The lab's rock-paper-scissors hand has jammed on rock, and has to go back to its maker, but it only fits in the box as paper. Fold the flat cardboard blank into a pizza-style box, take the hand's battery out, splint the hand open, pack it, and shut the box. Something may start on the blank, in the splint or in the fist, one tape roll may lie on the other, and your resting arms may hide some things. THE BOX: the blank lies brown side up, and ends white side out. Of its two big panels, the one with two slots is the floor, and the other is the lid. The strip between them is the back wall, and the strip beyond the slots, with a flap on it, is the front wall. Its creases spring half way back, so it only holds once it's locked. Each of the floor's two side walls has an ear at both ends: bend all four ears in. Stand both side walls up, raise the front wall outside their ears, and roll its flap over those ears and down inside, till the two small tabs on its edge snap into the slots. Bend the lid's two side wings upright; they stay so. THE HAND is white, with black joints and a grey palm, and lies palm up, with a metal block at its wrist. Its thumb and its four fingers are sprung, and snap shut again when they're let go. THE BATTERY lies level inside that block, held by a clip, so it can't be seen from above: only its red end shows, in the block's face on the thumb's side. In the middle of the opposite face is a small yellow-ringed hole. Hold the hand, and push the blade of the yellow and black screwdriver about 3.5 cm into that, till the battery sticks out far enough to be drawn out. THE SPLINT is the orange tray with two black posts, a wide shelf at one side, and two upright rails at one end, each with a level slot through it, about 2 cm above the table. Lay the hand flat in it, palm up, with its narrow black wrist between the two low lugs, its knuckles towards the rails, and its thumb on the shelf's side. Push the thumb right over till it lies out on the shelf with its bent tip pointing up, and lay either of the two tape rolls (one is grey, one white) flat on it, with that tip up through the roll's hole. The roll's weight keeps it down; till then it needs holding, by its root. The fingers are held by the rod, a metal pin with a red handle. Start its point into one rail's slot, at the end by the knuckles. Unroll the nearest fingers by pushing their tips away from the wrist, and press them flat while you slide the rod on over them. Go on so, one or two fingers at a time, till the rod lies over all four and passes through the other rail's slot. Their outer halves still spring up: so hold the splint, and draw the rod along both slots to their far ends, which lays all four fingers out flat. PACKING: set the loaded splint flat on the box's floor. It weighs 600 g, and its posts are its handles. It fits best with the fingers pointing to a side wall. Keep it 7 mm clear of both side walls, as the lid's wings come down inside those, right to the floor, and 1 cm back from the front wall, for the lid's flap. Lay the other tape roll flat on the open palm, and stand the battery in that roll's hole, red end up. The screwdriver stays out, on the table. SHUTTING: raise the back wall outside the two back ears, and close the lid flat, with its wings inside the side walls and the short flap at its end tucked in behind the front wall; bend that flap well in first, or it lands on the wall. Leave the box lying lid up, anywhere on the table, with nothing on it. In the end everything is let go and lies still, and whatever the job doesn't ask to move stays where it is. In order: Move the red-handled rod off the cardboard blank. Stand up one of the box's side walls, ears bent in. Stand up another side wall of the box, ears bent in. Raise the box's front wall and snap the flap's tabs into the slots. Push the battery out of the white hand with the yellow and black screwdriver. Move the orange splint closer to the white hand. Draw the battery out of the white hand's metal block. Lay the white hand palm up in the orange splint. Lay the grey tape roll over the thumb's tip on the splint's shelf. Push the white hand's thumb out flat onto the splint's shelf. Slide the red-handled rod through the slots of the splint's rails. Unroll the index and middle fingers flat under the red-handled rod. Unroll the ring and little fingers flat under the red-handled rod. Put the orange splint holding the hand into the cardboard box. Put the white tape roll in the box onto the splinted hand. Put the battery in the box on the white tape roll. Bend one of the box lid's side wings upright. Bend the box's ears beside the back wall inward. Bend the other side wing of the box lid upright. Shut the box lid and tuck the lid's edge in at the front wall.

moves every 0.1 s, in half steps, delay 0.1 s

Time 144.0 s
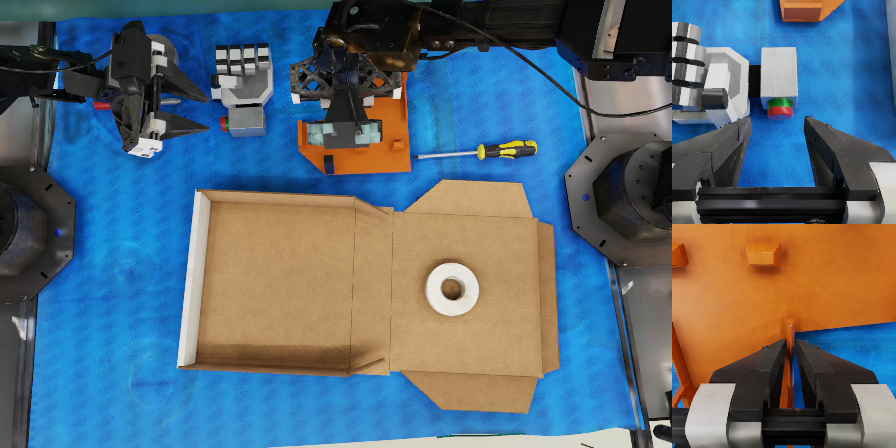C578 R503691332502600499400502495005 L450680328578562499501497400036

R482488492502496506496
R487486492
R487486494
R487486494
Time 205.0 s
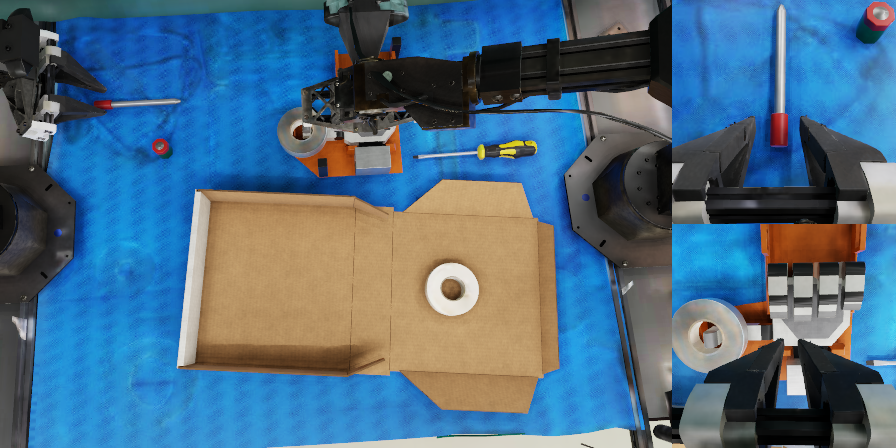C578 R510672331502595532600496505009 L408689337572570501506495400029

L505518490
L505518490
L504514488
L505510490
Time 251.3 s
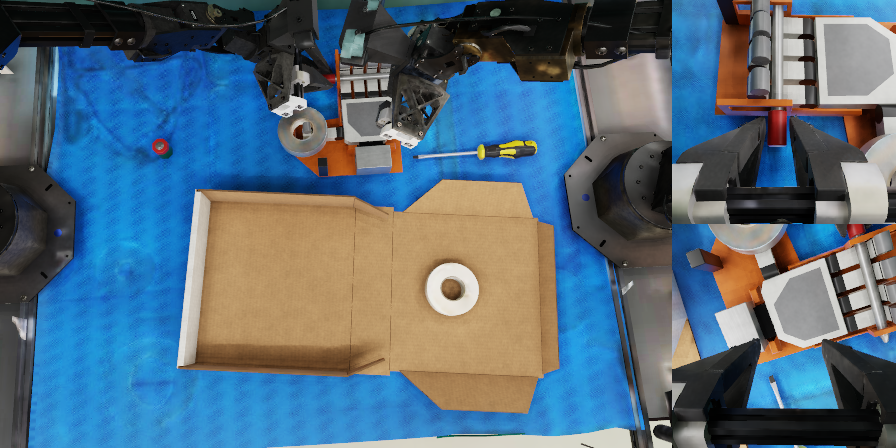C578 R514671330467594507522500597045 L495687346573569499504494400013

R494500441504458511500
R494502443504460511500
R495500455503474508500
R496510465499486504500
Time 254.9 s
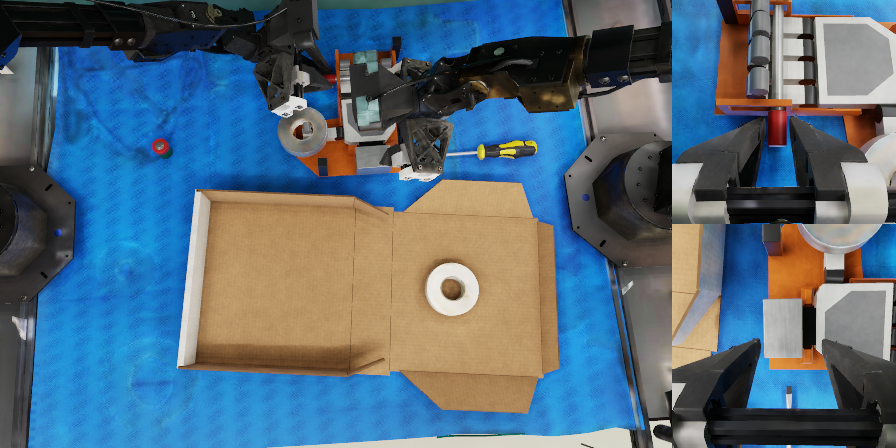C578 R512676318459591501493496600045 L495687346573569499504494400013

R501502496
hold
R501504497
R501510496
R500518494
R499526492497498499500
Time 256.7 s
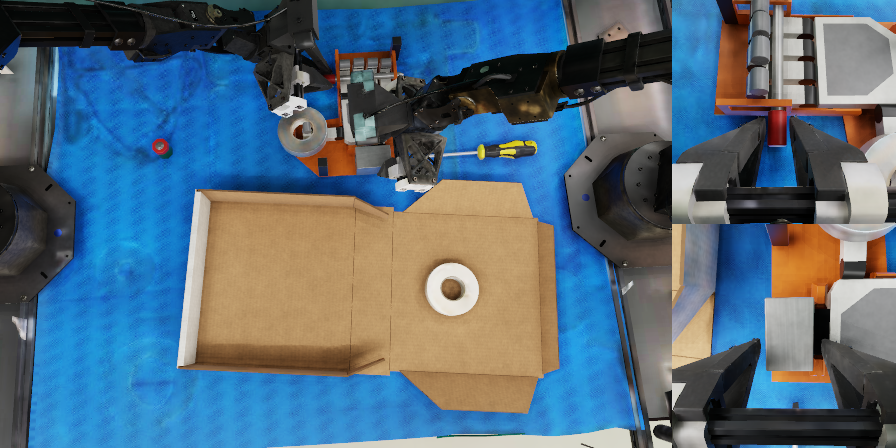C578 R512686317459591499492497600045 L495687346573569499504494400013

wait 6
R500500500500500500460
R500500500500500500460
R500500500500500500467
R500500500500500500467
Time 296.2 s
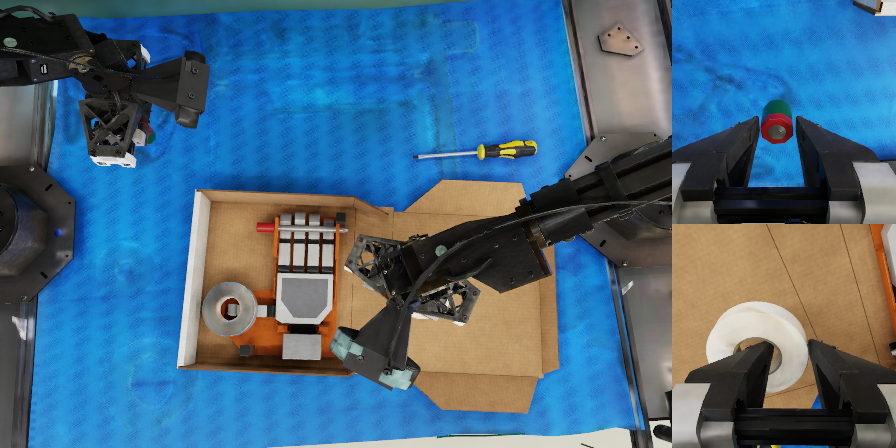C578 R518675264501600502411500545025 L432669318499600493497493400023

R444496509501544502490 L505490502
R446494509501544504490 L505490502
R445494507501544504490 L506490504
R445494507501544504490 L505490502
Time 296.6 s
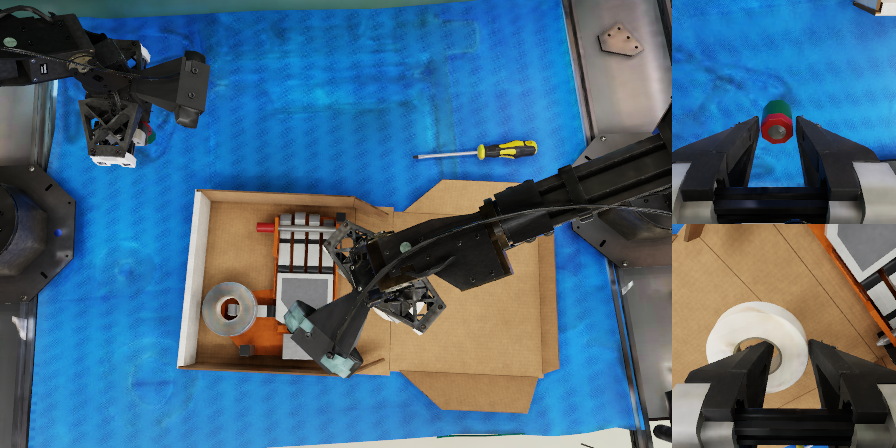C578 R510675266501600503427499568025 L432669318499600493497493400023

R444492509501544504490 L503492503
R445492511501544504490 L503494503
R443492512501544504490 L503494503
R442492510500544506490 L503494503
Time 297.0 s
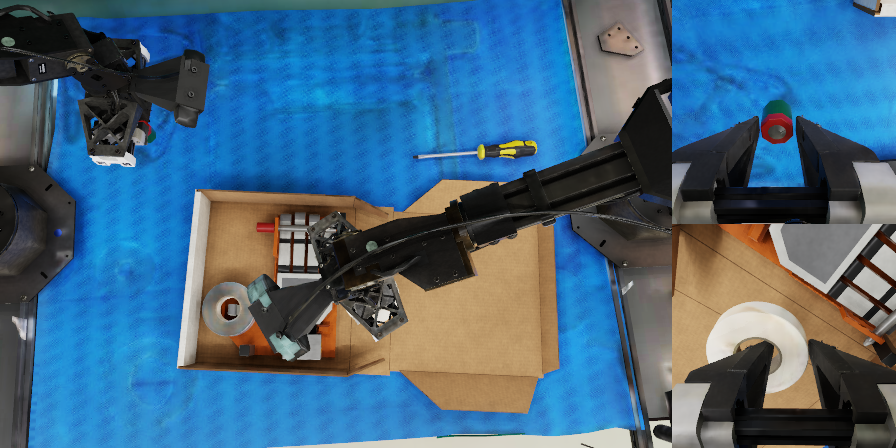C578 R502676267502600504448498585025 L432669318500600493497493400023

R443492512500544506490 L503494503
R443490512500544506490 L503494503
R443490512500544506490 L503494503
R445488511500542506490 L503496501
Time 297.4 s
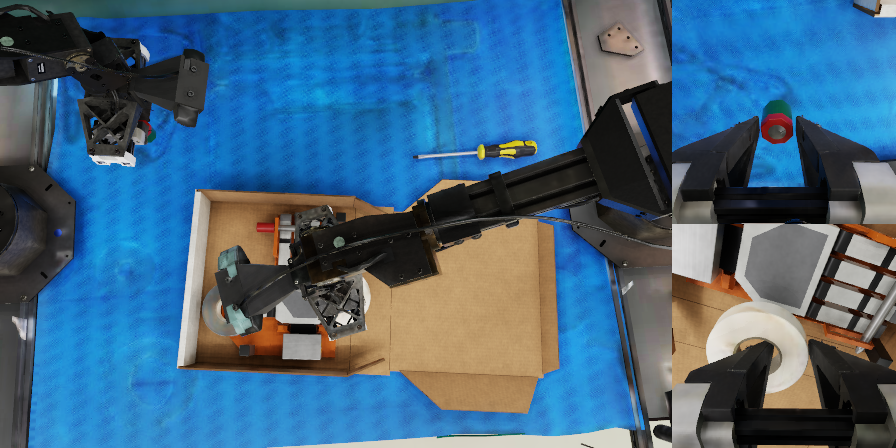C578 R494676269502600504473497596025 L432669318500600494497494400023

R450488509500536506490
R459488510500528506490
R470494511500518506490
R476498509500512506490
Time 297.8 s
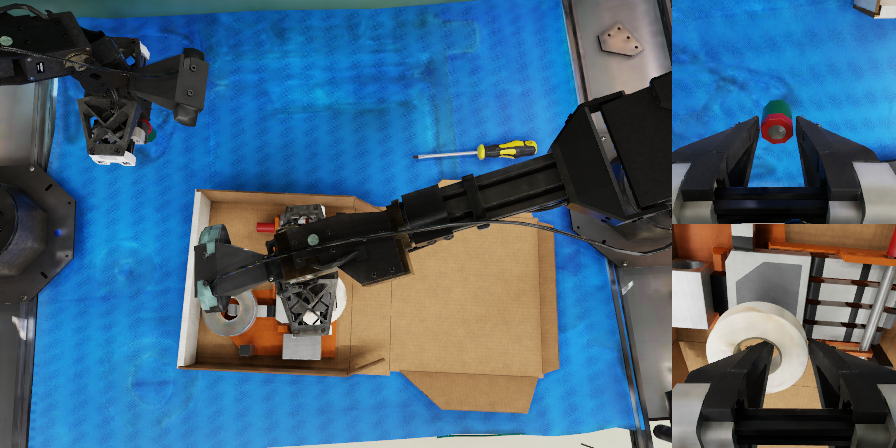C578 R489676271502600504493496600025 L432668318501600494497494400023

R480502509500508506490
R478502510500508506490
R480504509499508504490
R480502509500508506490
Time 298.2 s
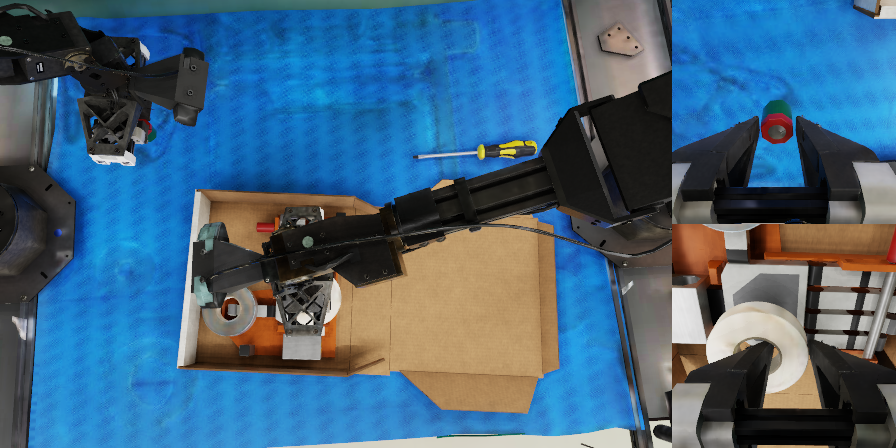C578 R487679271502600504497496600025 L432668318501600494496494400023

R482494509498506507490
R484490510498504507490
R487490511
R489490510
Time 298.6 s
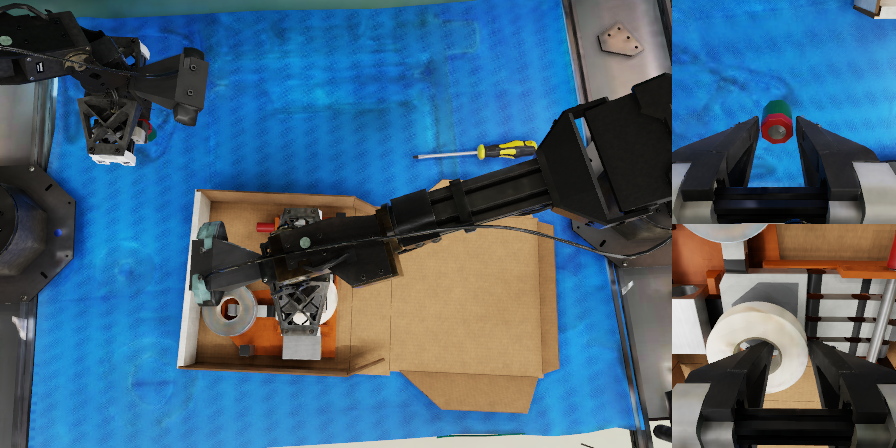C578 R486680271501600504499496600025 L432668318501600494496494400023

R489490510
R491490510
R490490508
R491490510
R491490510
R491490510
R491490510
R491490510
R490490508
R492490503
R494490500
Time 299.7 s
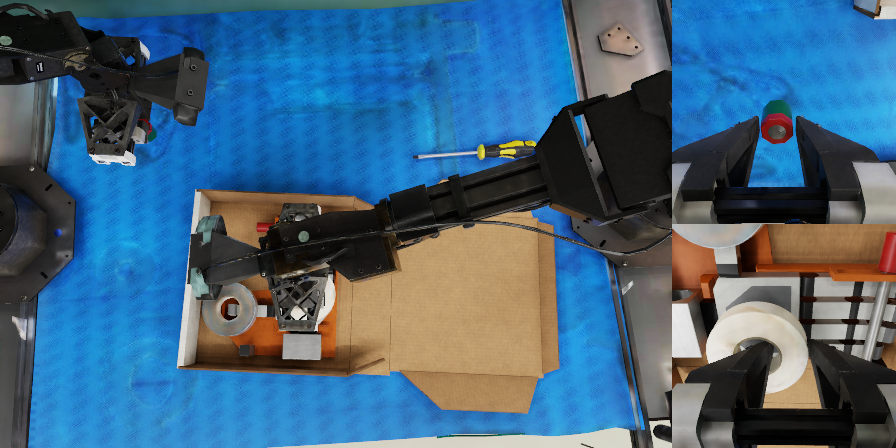C578 R486680272500600504500496600025 L432668318501600494496494400023

R496490499
R496490499
R493490498
R493490498
R496490499
R496490499
R496490499
R496490499
R496490499
R496490499
R493500498
R489508498
R489514498501502502490
R490512497
R492510496
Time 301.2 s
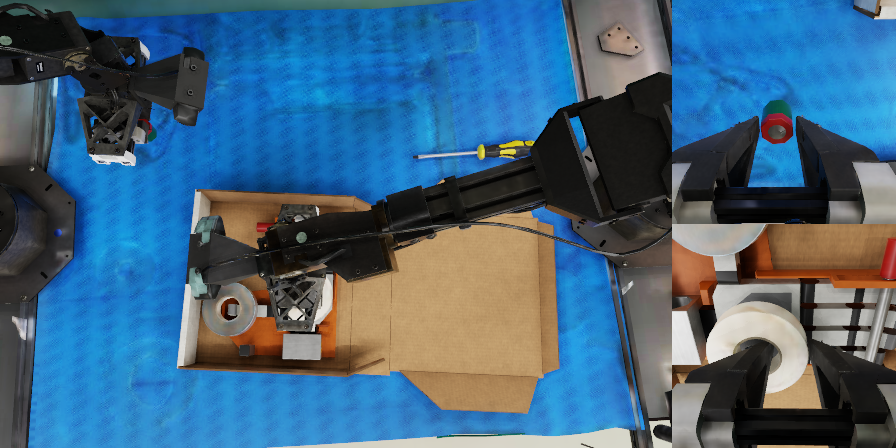C578 R485682272500600504501496600025 L432668318501600494496494400023

R490510497
R492512496501502502490
R492510496
R495510498
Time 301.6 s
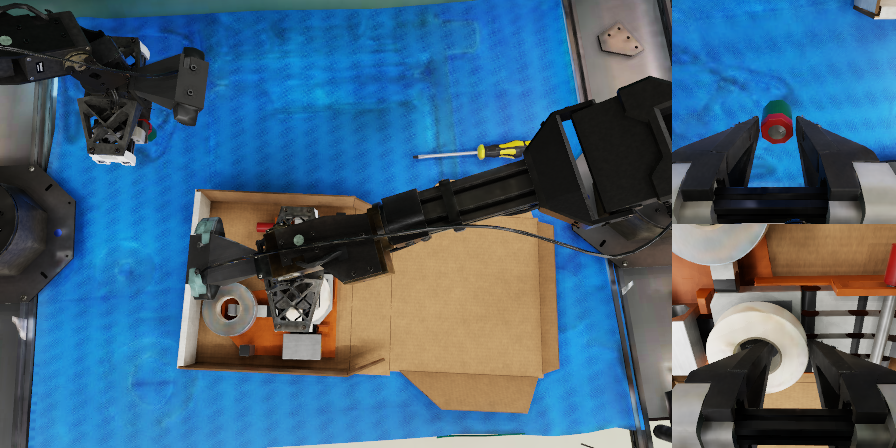C578 R484684272500600504502496600025 L432668318501600494496494400023

R495508498
R497504499
hold
hold
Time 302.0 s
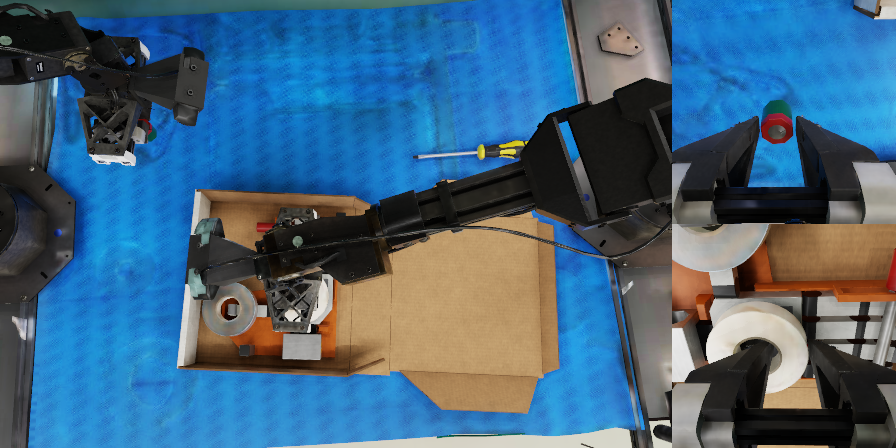C578 R484685272499600504502496600025 L432668318501600494496494400023

hold
R499504498
R499506498
R499508498
R501508497
R502508499500500500514
R502504499500500500508
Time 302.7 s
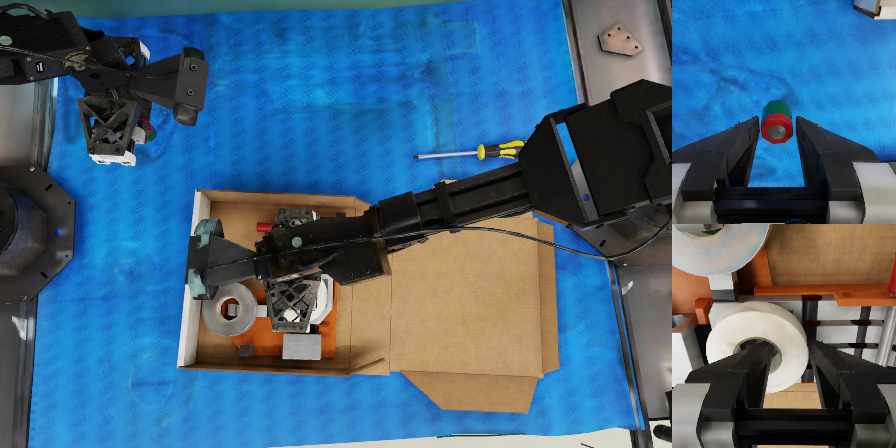C578 R483686272498600504502496600026 L432668318501600494496494400023

R504504499502500499505
R504504499
R506504498
R504504499
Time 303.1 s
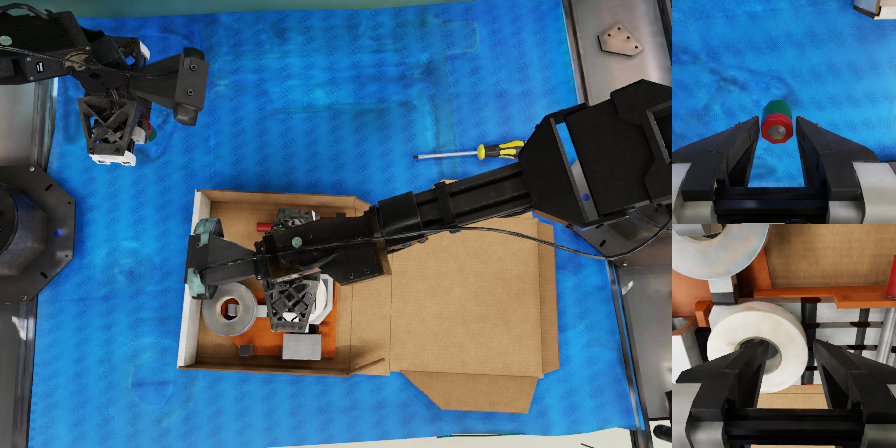C578 R483686272498600504503496600033 L432668318501600494496494400023

R504504501
R506504500
R506504498
R506504498
R504504501
R504502499
R504502499
R504502499
R504502499
R504502499
R504502499
R504502499
R504502499
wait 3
R501478497
R499454498
R502438495
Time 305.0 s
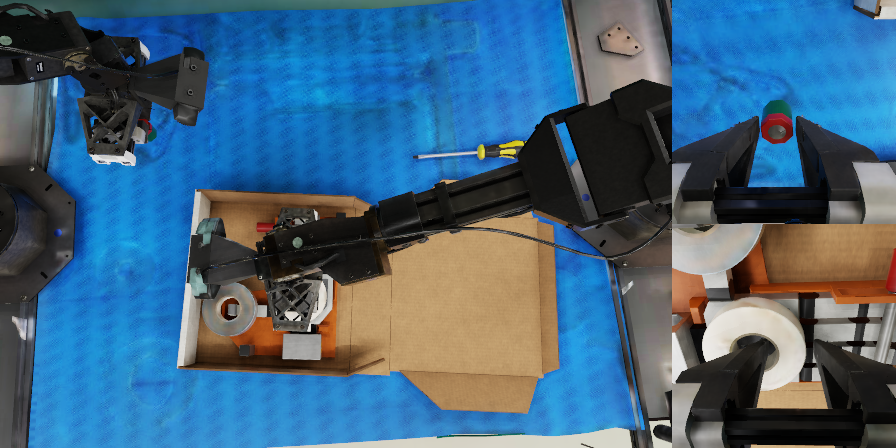C578 R484686273500600505503495600033 L432668318501600494496494400023

R500426489501500504500
R510432481503500503513 L522500479501504502490
R521444476505500502513 L541500456499508503490
R525454474507500502508 L554498443499512504490
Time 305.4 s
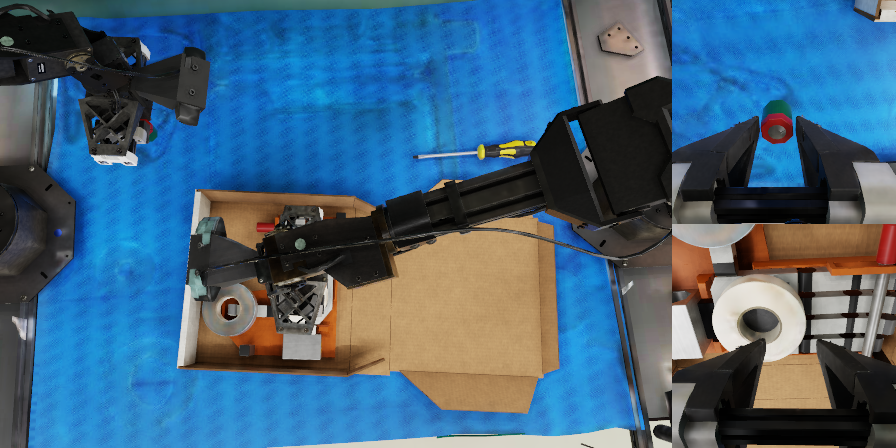C578 R487679272503600507503493600040 L434668317500600494497494400023

R540468469510502499500 L558498437499514504490
R554480466514502497500 L558498437499512504490
R557484463514502497500 L557500439499510504490
R561486461516500498500 L557500439499508503490
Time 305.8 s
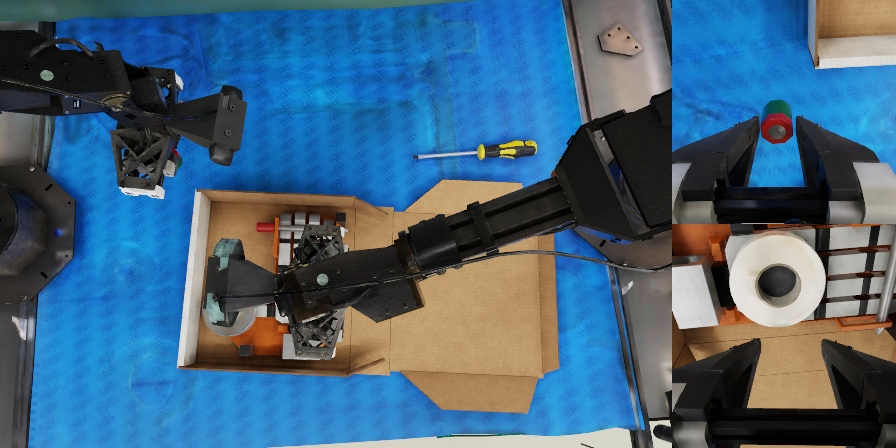C578 R494676266506599514505486599045 L443668307498600494491493401023

R565488462518500498500 L558498437499508503490
R563488463518500498500 L557498439501508502490
R563490463519498500500 L558498437501506502490
R566492464520496501500 L559498434
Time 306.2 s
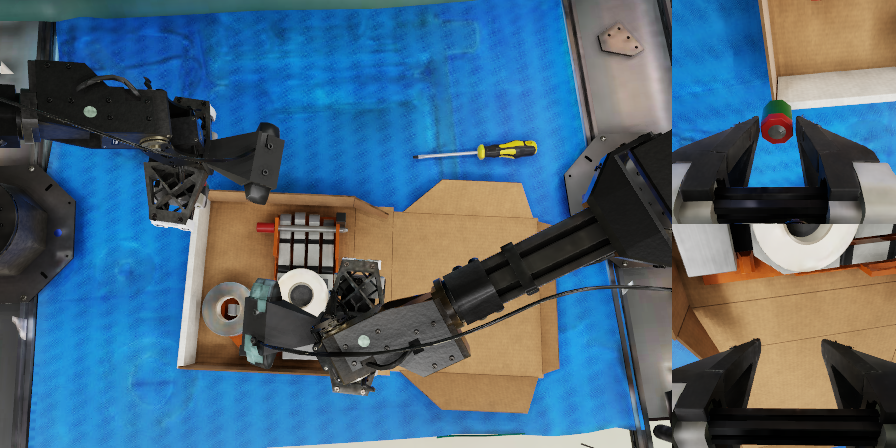C578 R506677259509596525505474597045 L453668297496600494488493401023

R564492465520496503500 L556498437
R566494464521494505500 L557498435502502499490
R565494462519494506500 L559496434502498499490
R562494465519494506500 L556496436
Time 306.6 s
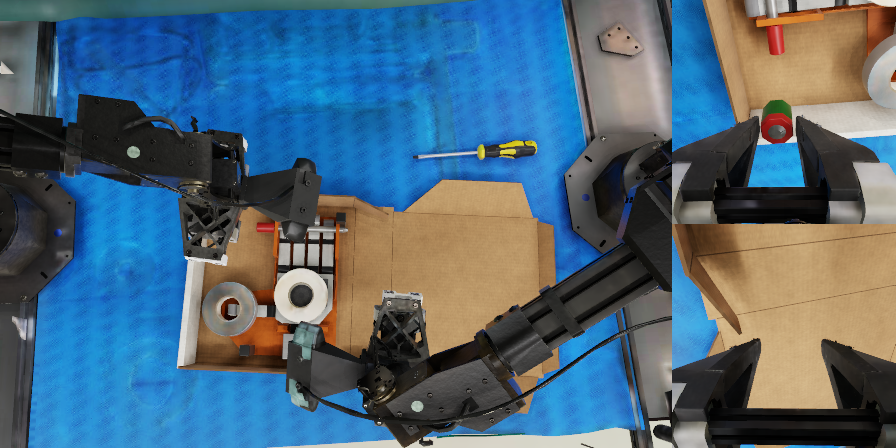C578 R518677253508593537504463593045 L463668287495600494489494401023

R564494465520492508500 L557496435501500497490
R564496465520490510500 L559496434501496496490
R562496465519490512500 L556494436
R564496465520488514500 L554494436500496494490
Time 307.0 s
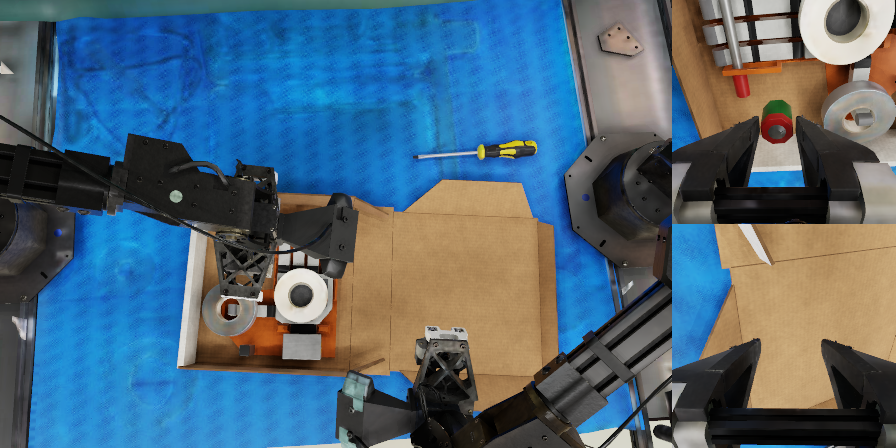C578 R529677245502588548501452588045 L473668277496600495492495400023

R566494464519488517500 L555496434500494494490
R563494467518488515500 L552496437500494494490
R562496465517486517500 L539504450
R560498466516486520500 L529510462499498496490
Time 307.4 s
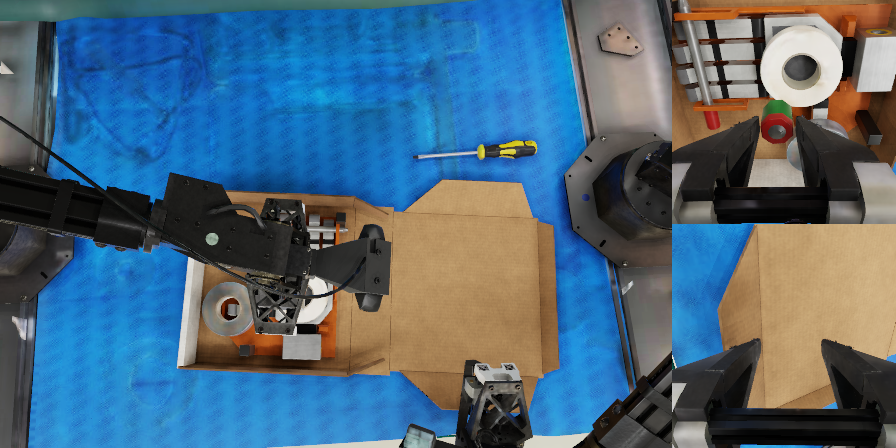C578 R540677238491582557500443582045 L482669267499600495496495400023

R557502469515486518500 L522512471
R538502480510490511500 L515506478
R529504487510494509500 L509504484
R524506491508496512500 L504508488
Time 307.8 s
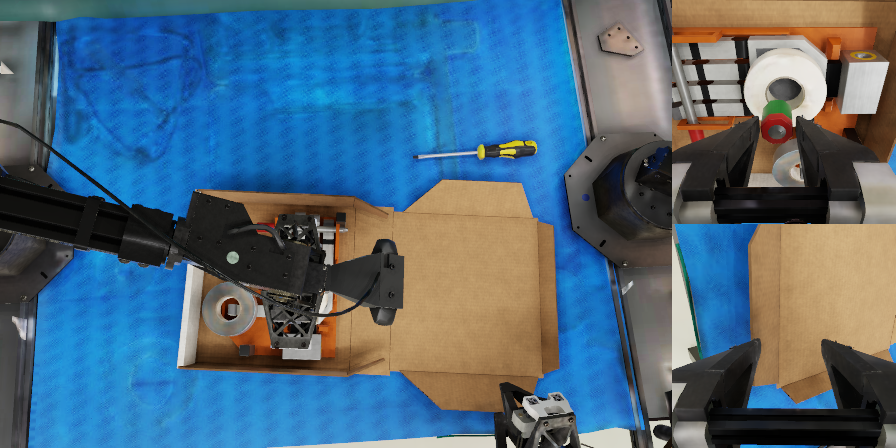C578 R550676231480577561499438579045 L486672264499600495498495400023

R526506491508494512500 L504508488
R526506489508492510500 L500508489
R521506493507494508500 L497508491
R513504495506496506500 L495508491
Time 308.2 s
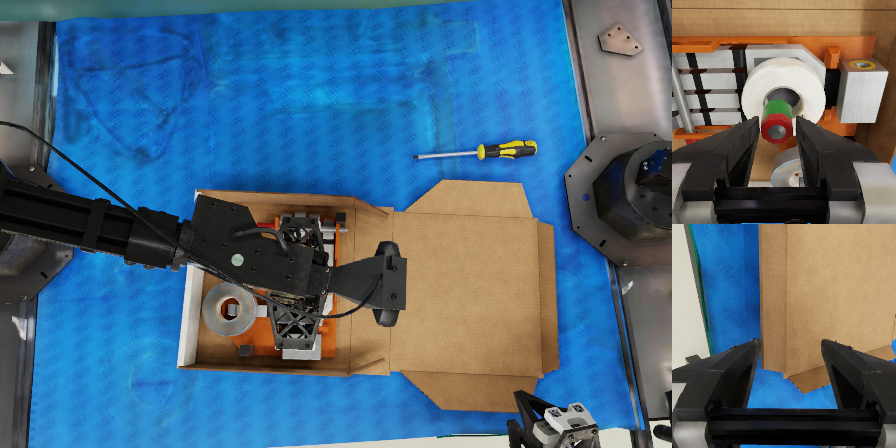C578 R554676229473574562501436577045 L487673264500600494497494400023

R512504498506498506500 L495506491
R512504498506498506500 L495508491
R513504495505498507500 L495506491
R511504496505498507500 L492506490
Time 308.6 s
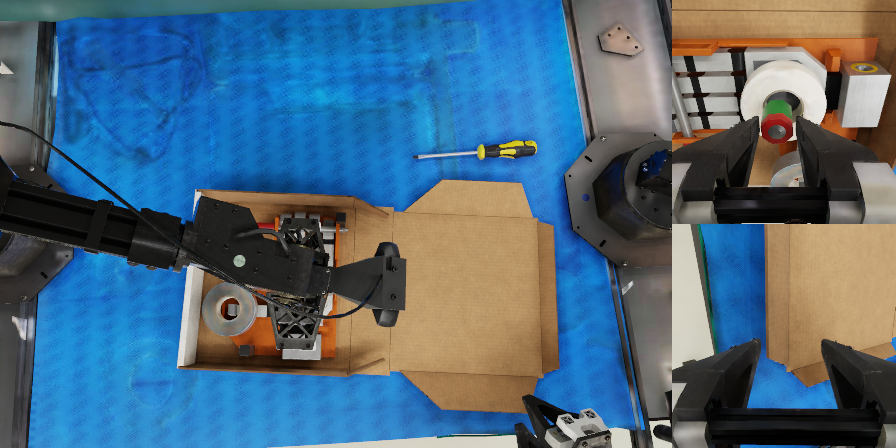C578 R557677227470572562501435576045 L487675264500600494497494400023

R506504498504498505500 L494504489
L495500491
R498502505 L495500491
R496502506 L495498491
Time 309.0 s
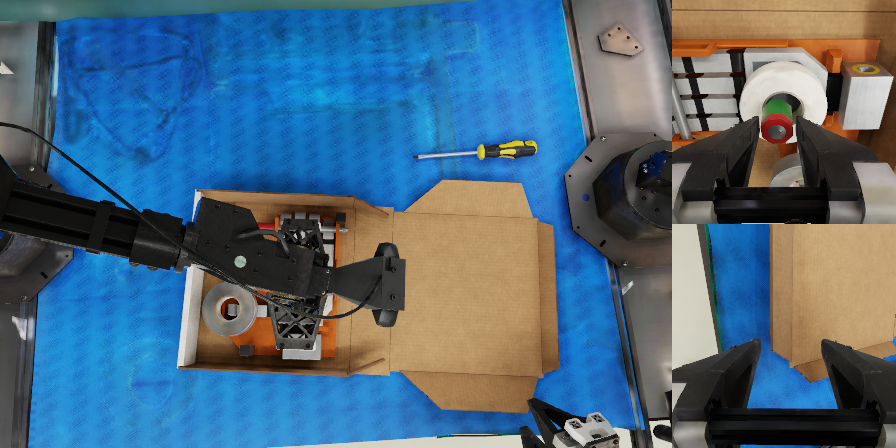C578 R558677226468571562501434575045 L487676264500600494497494400023

R498502505 L495498491
R498502505 L495498491
R498502505 L495498491
R498502505 L495498491
R498502505 L495498491
R499502503 L495496493
L496498495
L499496496
L501494497
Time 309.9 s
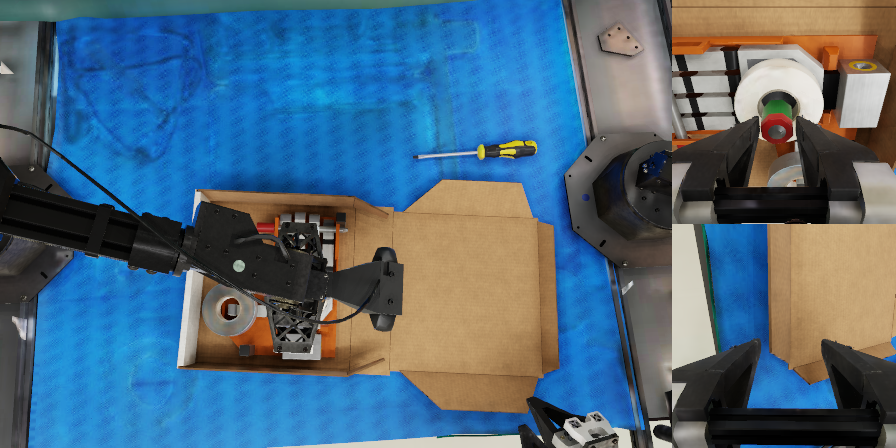C578 R558677227467570563502433575045 L486676263500600495497494400023

L499494498
L499494498
L499494498
L499494498
L499494498
L500494500
L502494499
L502494499
L502494499
L500494500
L502494499
L502496499
L502496499
L502496499
L500500500501500496490
L499504498
L501510497
L499516498
L501518502
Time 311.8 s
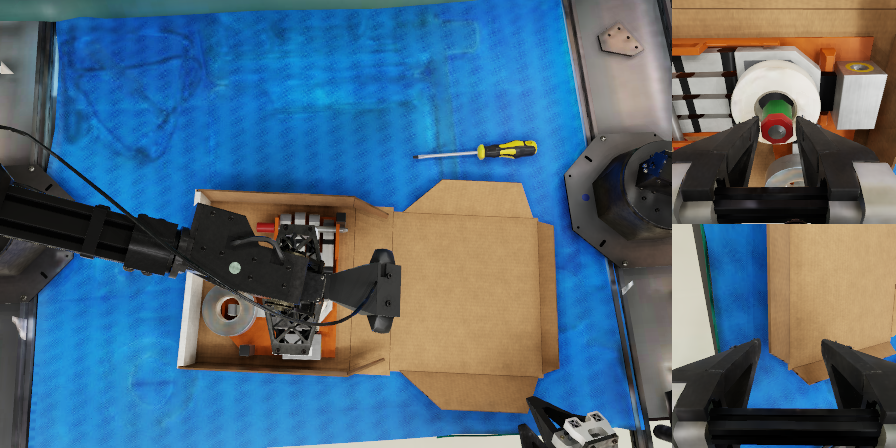C578 R558677227467570564502433574045 L486677262502600494497494400023

L501520502
L501518502
L498524501
L496528501
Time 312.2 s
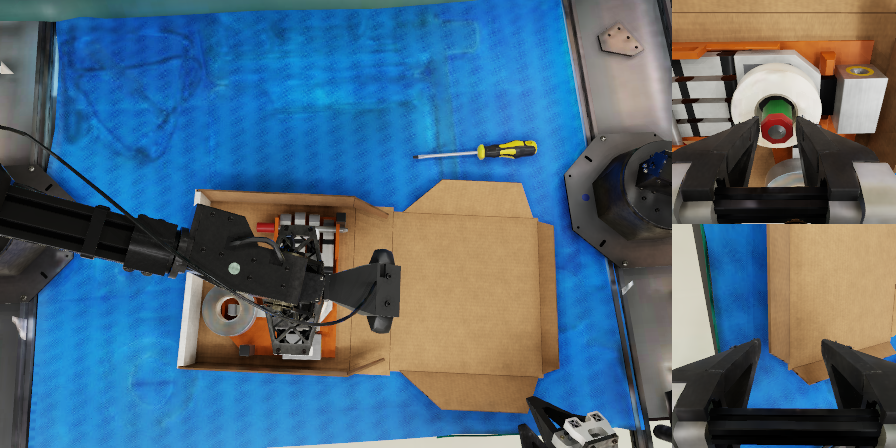C578 R558677227467570564502433574045 L487677262503600494497494400023

L498526501
L498522501
L496520501
L496518501
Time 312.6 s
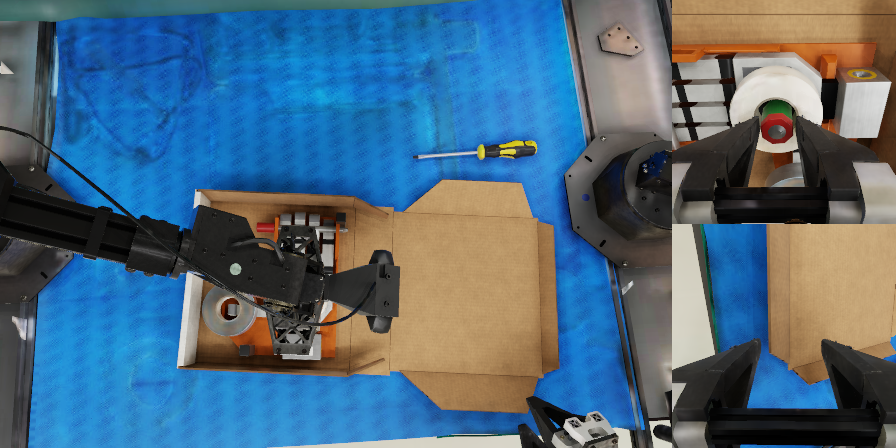C578 R558677227467570564502433574045 L487679262503600494497494400023

L496516501
L496516501
L496516501
L496516501
L496516501
L498512501
L498508501
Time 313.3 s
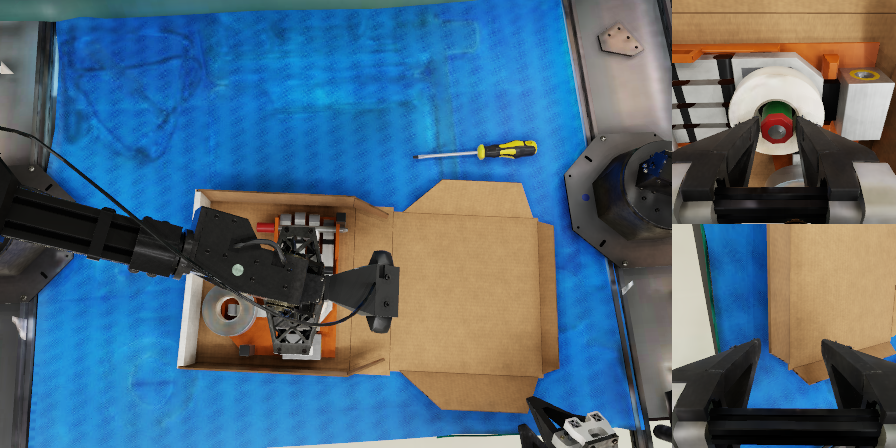C578 R558677227467570564502433574045 L486680262502600494497494400023

L498504501
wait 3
L500502500500500500514
L502502499500500500511
L502502499500500500508
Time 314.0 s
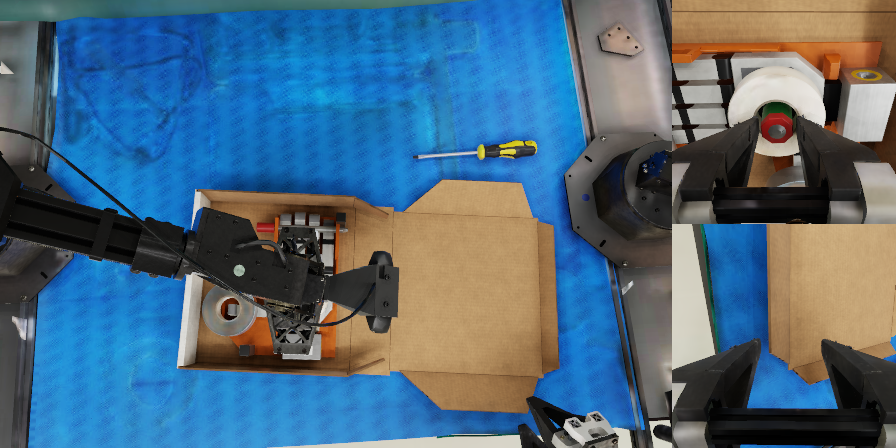C578 R558677227467570564502433574045 L486681262502600494497494400028

hold
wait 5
L500484500
L500470500
L505458496
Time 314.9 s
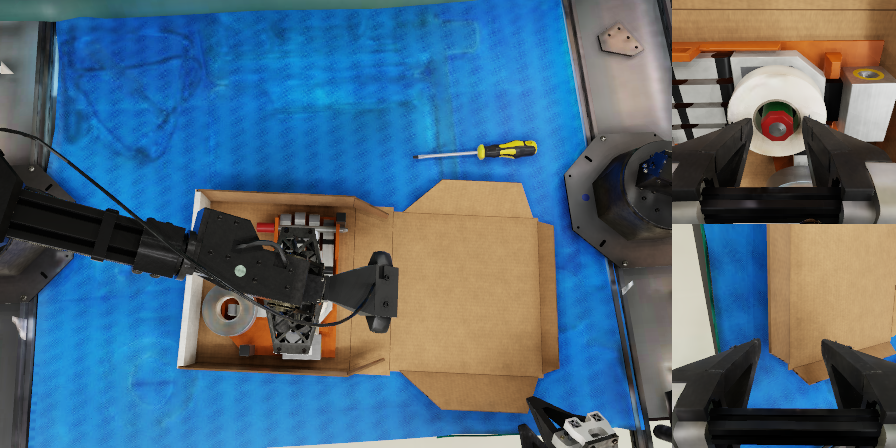C578 R558677227467570564502433574045 L486681262500600495497495400033

L511448494498500494500
L527448475498500488467
L542454462498500484467
L553466447499502479482
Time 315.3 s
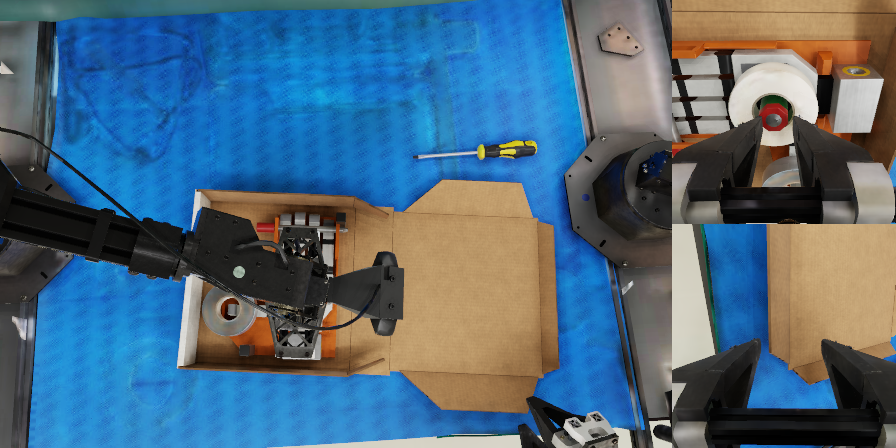C578 R558677227467570564502433574045 L488676260502600494498494400009

L560482441499502479500
L555492446500502481500
R493516509 L557492446500500481500
R486532515 L563490446499500479500
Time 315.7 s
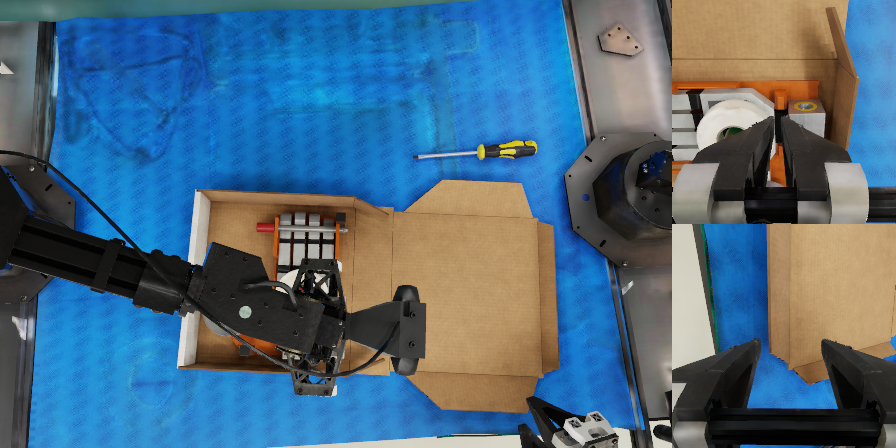C578 R558677227467570563502434575045 L496673251513599494496494400000

R481542524 L560492447500502481500
R480542528 L561494444500502481500
R481538530 L563494444499500479500
R486532526 L555494451500500481500
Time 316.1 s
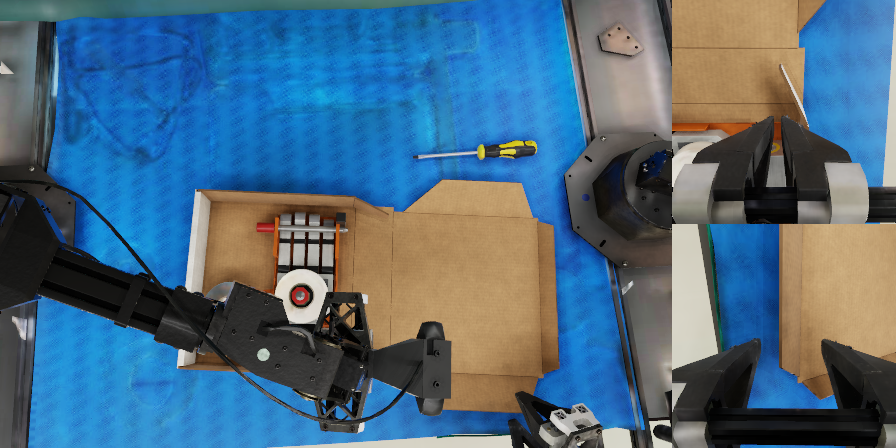C578 R556682228466571562501435576045 L506674241523597494496494400000

R489526523 L545506460498502484500
R492520520 L539522467500502487500
R494514519 L528538484499500492500
R495510517 L516544498500500494500
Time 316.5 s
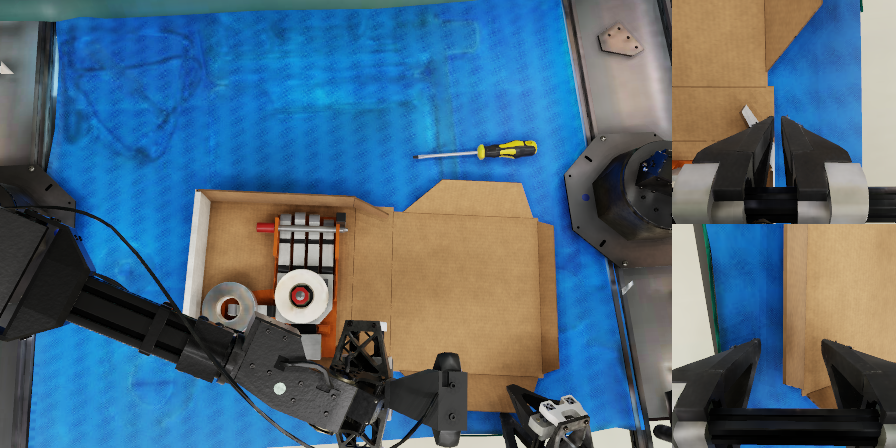C578 R555686230466571562501435576045 L513679234530595493495495400000

R495508515504502499460 L507526519
R496508514504504499460 L499516539
R496508514504504499469 L494502553
R496506512504502499488 L491488565
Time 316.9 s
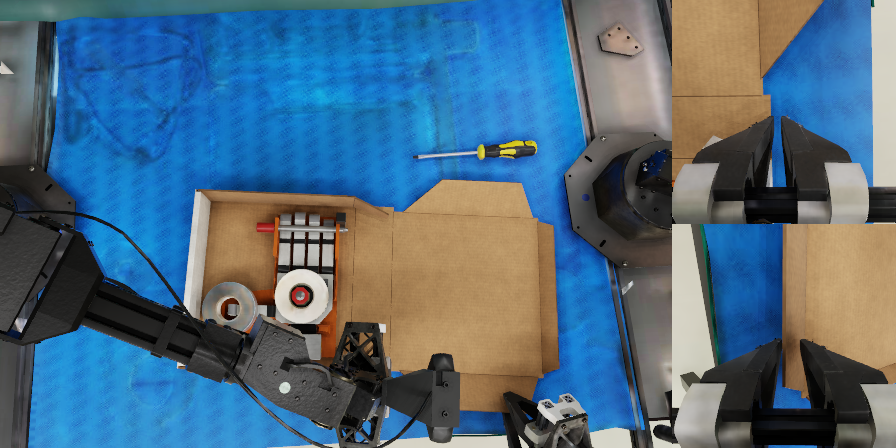C578 R554686230466571562501434575009 L512686235530595493494495400000

R498508511502502499495 L484478561
R498508511 L477474555
R497508510 L479476537
R498510511 L483482525
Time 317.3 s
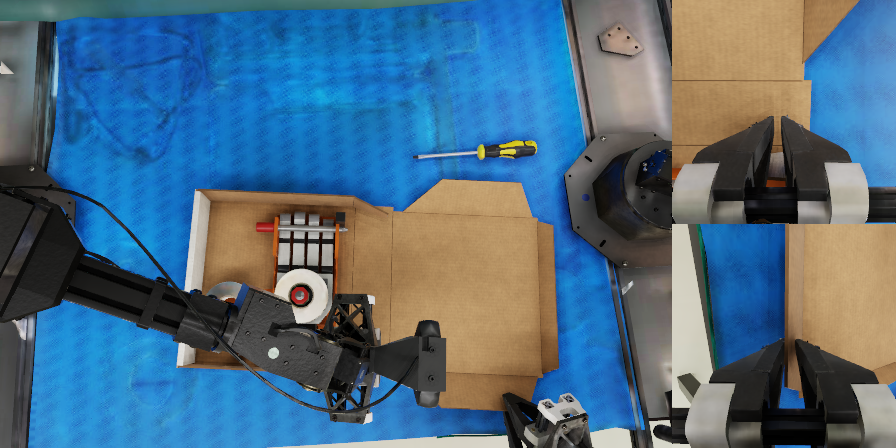C578 R554685230466570563501434575005 L509686243531595493496494400000

R498510511 L495470517
R500510511 L502456512
R500510511 L507444508
R500510511 L517432505
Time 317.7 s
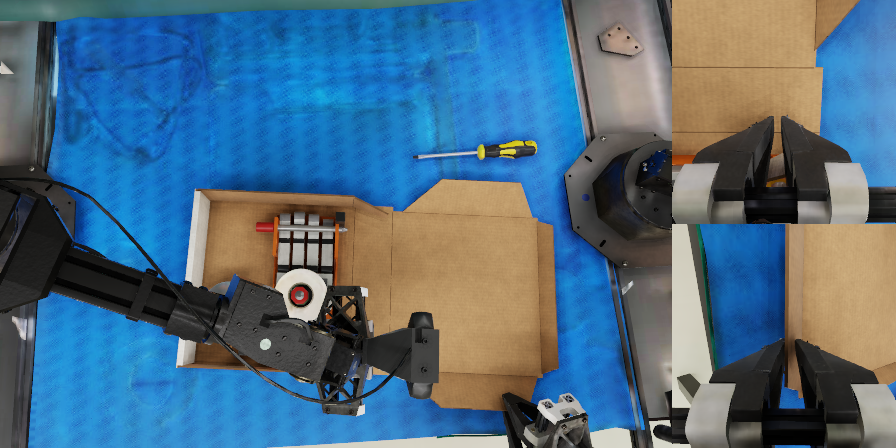C578 R554685230466570563501434575005 L507684245530595494496495400000

R500510511 L521426505497500492500
R500510511 L524424506497500492500
R500510511 L524440538497500492500
R500510511 L523454570500500494500
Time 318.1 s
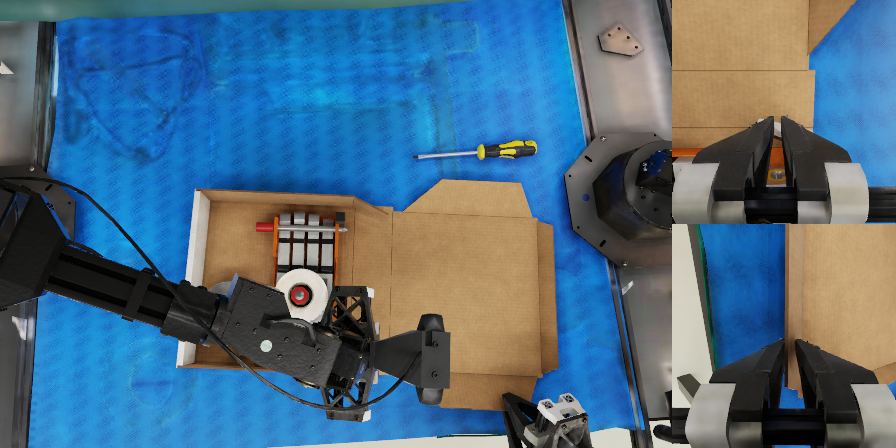C578 R554685230466570563501434575005 L509678245529595494495495400000

R500510511 L522464586500498494500
R500510511 L518468593498496494500
R500510511 L516474592498498494500
R500510511 L513476584498498494500
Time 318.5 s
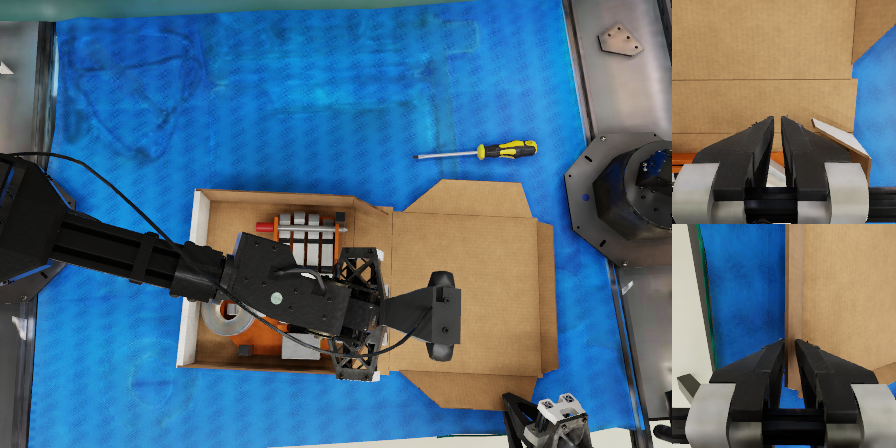C578 R554685230466570563501434575005 L511676257530595494494495400000

R499504515491504499496 L514476586498498494500
R499500522480504499496 L513476589498498494500
R499498522474504499496 L513476584
R497498522472504499496 L513476589500498494500
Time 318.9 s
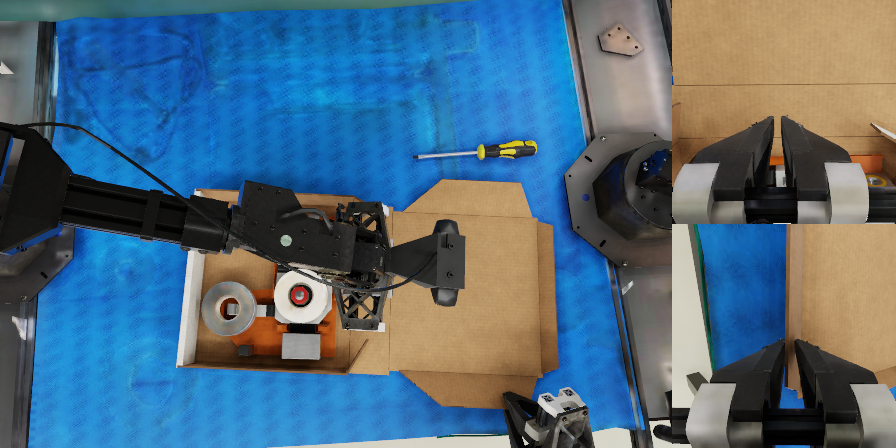C578 R554685231465574557501439579004 L513676271530595493494494400000

R497500522470506500497 L513476591
R497502522472506499498 L513476584
R497504522470506500498 L514480588
R499506522468506499498 L517484589
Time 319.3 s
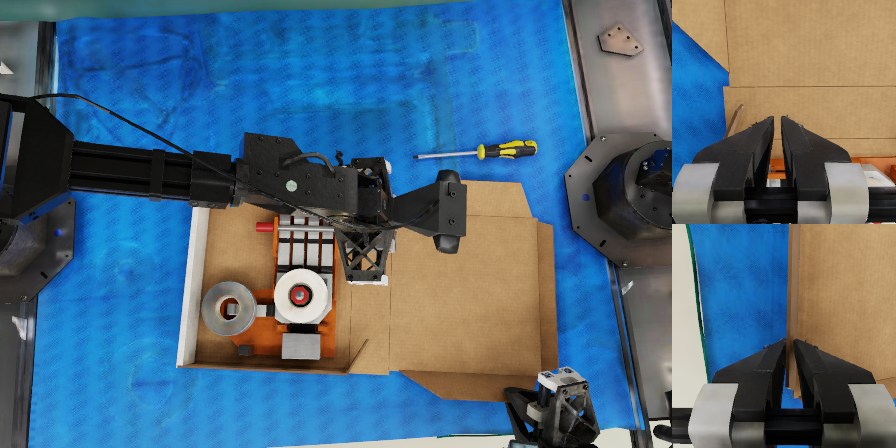C578 R554683233465583544501454589003 L514675284530595493494495400000

R498506518474506499498 L514490576
R499508520470506498498 L513510559
R499508522466506499498 L510526547
R499510522460506500498 L510540528
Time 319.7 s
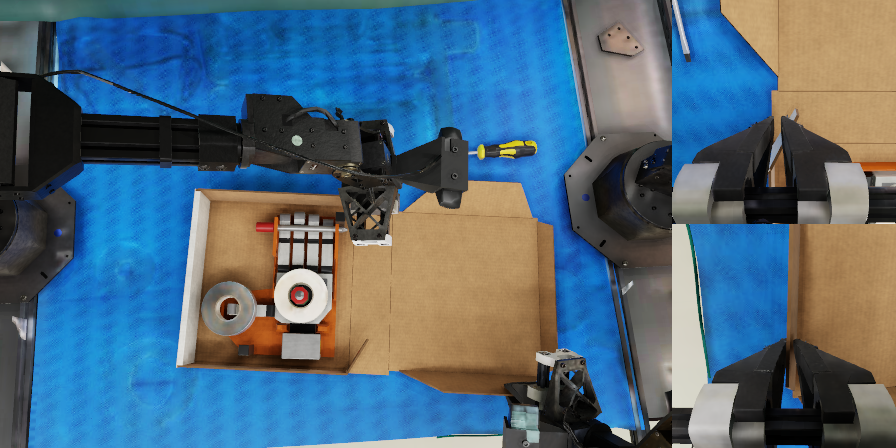C578 R554683235465589527501471596003 L516677295531595493495495400000

R499512522459504498498 L505546513
R499512522459504498498 L497532491
R499514522459504498498 L490516472
R501514521465504498498 L485504459
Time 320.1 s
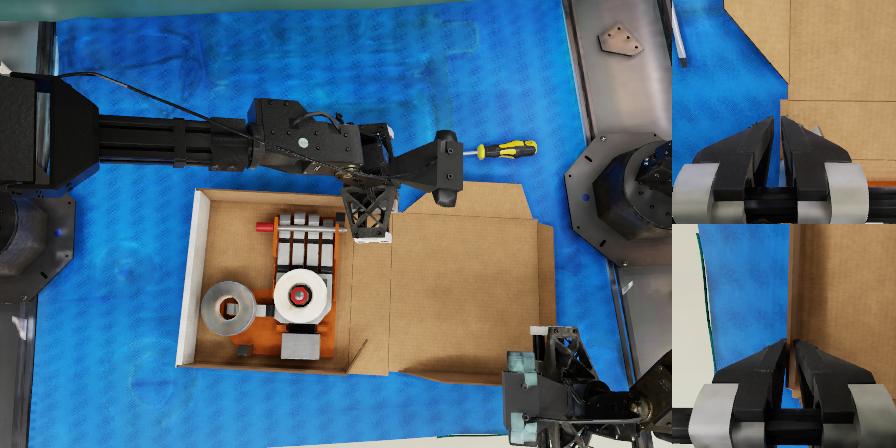C578 R554683237464593504501497600003 L516684297532595493496495400000

R503514520470504498498 L480496450
R501514515489504498498 L473486454
R502514512503504497498 L468478463
R501514510507502495498 L474476480
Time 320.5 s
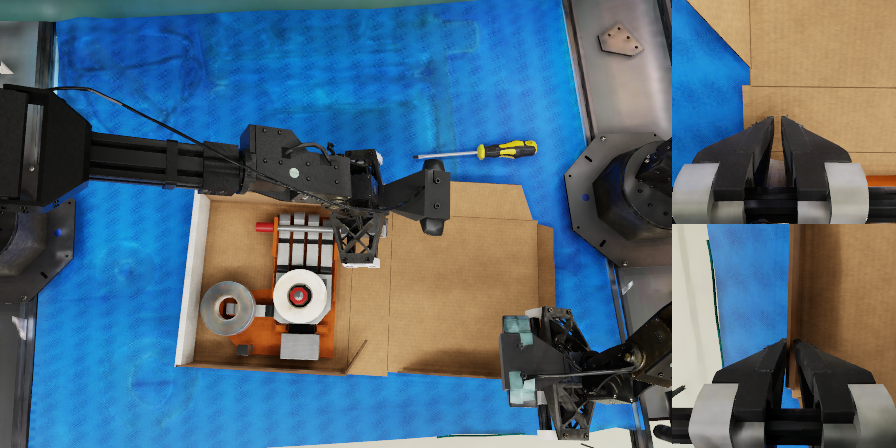C578 R554683239463592489502512599003 L512687289531595493495494400000

R503516509507502495498 L481482490
R503516508505502496498 L494470496
R502514506 L504456499
R502514506 L509446501
